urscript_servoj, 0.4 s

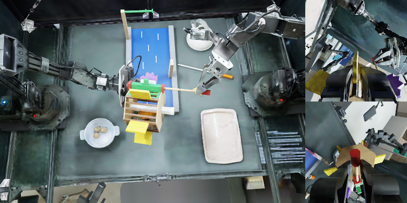R joints -9 -24 16 42 64 20, -85 -112 356, -51 60 -61, -57 30 77, 13. L joints 6 2 53 24 -65 -139, -43 23 233, -28 -96 11, 58 -8 81, 6. Camera -316 27 970, 32 -1 -95, -6 -100 -1
servoj([-0.1531, -0.4179, 0.2788, 0.7259, 1.1098, 0.3545]) # right
rq_move(205) # right
servoj([0.1118, 0.0346, 0.9175, 0.4273, -1.1313, -2.4193]) # left
rq_move(230) # left

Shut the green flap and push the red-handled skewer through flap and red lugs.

servoj([-0.1606, -0.3680, 0.2414, 0.7336, 1.1055, 0.3389]) # right
rq_move(255) # right
rq_move(255) # left
